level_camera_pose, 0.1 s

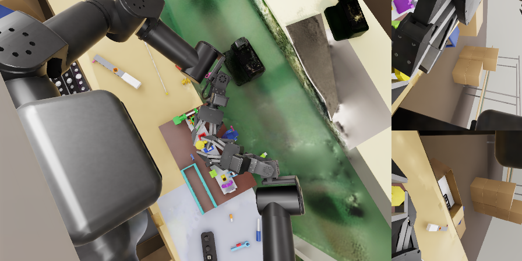R 25 741 83, -86 36 36, 29 -23 93, 40. L 19 767 95, -28 23 -93, -96 -13 26, 38. Camera 973, 0 98 18, 100 0 0
R506685271414536536529477593040 L505692274472523407404487526038

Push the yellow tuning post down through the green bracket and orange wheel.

R505686271413535535528477593040 L505692274472523407404487526026
